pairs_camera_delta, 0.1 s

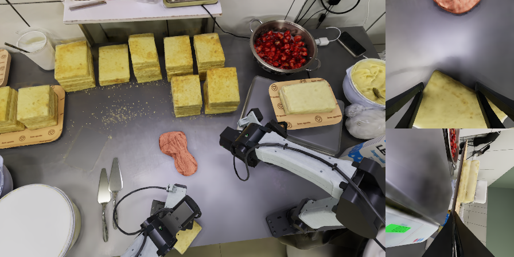R 288 -11 667, 71 -48 51, 21 -54 -82, 2. L -62 279 730, 4 6 100, 98 17 -5, 94. Camera 798, 1 -36 -93

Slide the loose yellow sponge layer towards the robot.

R: position x=+0 y=+1 z=+0 rotation rx=-0.2 ry=+0.1 rz=+0.1 grip=-2 | L: position x=+3 y=+23 z=-11 rotation rx=-1.0 ry=-0.2 rz=+1.0 grip=-1
